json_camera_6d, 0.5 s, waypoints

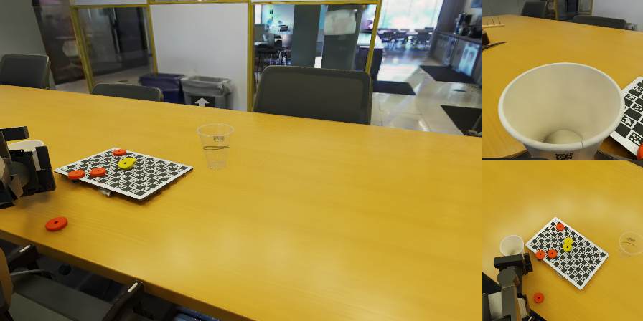R -500 58 694, -37 -17 92, 93 -16 34, 74. Camera 377, 0 -89 -45
{"arm": {"position": [-0.500, 0.058, 0.694], "rotation": [-0.091, -0.972, -0.218, 0.926, -0.163, 0.339], "gripper": 0.074}}

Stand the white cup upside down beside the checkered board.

{"arm": {"position": [-0.501, 0.056, 0.695], "rotation": [-0.099, -0.969, -0.226, 0.922, -0.174, 0.345], "gripper": 0.074}}
